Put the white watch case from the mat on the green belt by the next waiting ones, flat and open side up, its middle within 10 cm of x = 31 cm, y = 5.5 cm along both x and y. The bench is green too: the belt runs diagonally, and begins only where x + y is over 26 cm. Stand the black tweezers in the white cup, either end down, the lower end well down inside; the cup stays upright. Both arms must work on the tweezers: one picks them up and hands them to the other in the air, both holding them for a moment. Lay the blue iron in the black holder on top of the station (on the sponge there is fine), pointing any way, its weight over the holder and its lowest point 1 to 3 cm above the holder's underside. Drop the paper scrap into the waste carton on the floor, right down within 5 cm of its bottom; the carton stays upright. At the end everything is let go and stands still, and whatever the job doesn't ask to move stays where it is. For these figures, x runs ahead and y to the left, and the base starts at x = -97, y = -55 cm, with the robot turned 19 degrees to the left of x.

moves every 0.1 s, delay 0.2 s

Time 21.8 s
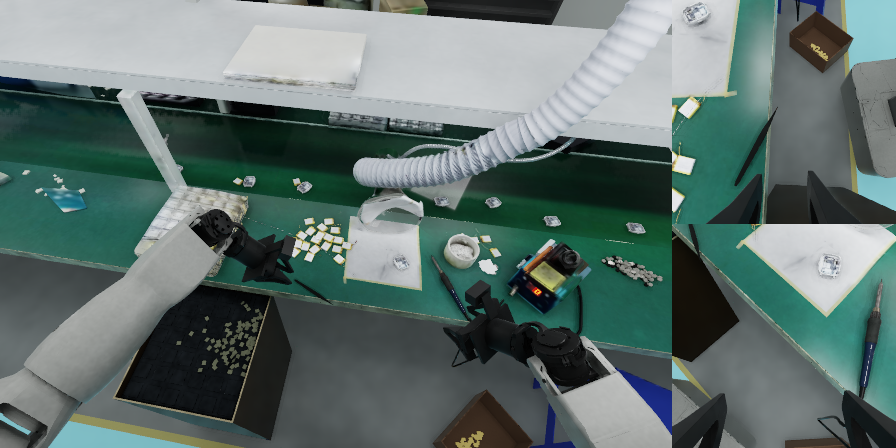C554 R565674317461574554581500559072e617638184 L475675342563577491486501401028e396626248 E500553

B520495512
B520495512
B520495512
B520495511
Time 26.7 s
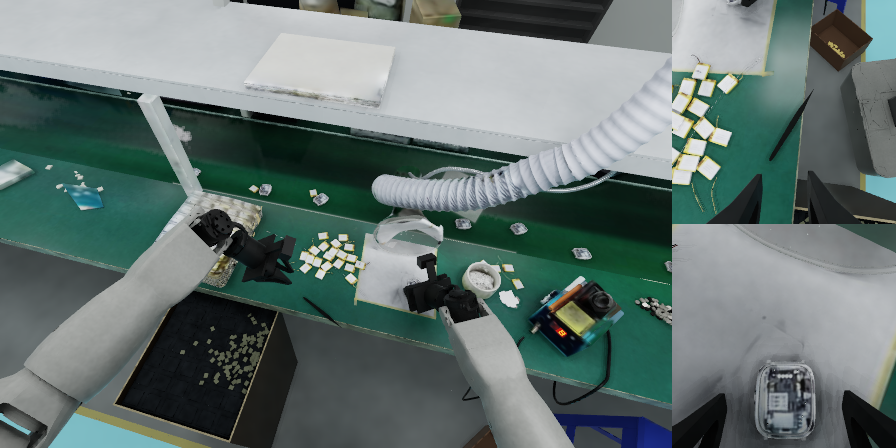C554 R558716353480576561595501531072e584656214 L476678340563577491485501401028e397629247 E500553

R501504501
hold
hold
hold
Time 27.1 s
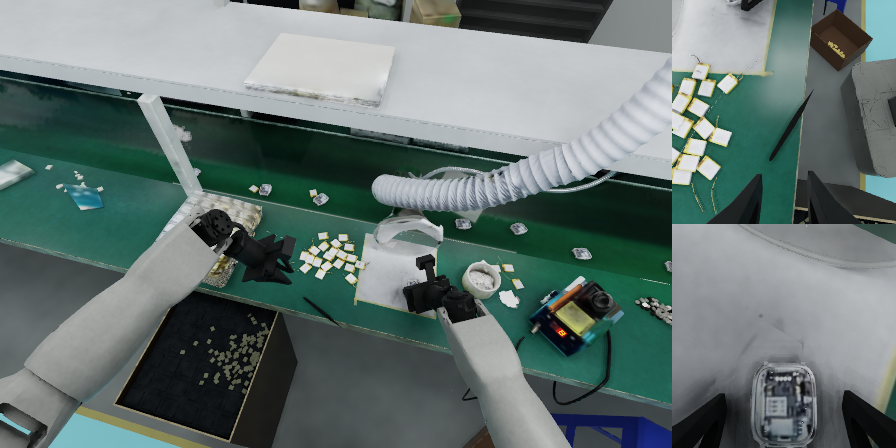C554 R558718353481576562595500530072e583657214 L476678340563577491485501401028e397629247 E500553

hold
R500500501500501500460
R500500500500501500460
R500501500500500500472
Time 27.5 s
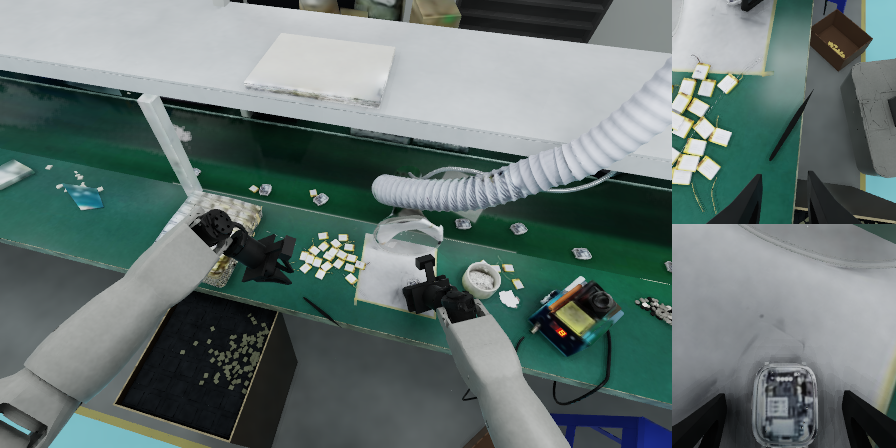C554 R558718353481576562596500530065e583657214 L476678340563577491485501401028e397629247 E500553

R500501499499500500492
R502500499499500500493
R501500500500500500493
R501495499
R501490498
R503478495
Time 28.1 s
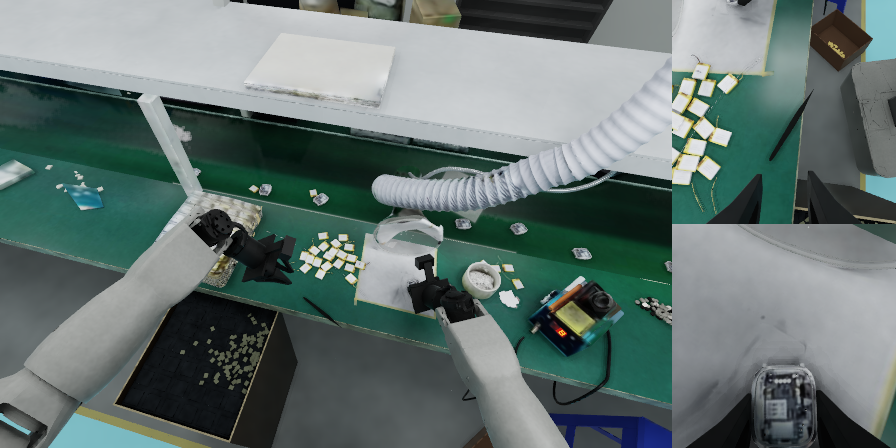C554 R558718354481576562596500529038e582657214 L476678340563577491485501401028e397629247 E500553

R506471492
R506471492
R505475493
R503483494
